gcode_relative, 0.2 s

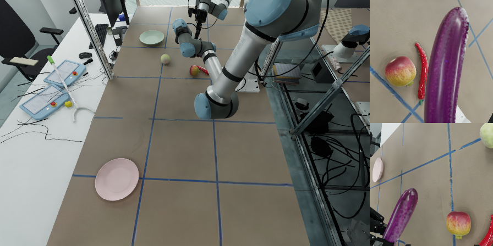R 329 -172 242, 22 70 -67, -3 -69 -73, 76. L 316 0 230, -38 -41 -83, -52 -65 56, 32. Camera 369 1114 1016, 2 -56 -83, -100 -3 0

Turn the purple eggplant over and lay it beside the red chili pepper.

T1 G91 G1 X2.0 Y6.8 Z0.7 A2.6 B-0.6 C-0.9 S76.5
T2 G91 G1 X1.0 Y-6.8 Z2.2 A-1.6 B1.4 C0.6 S0.0
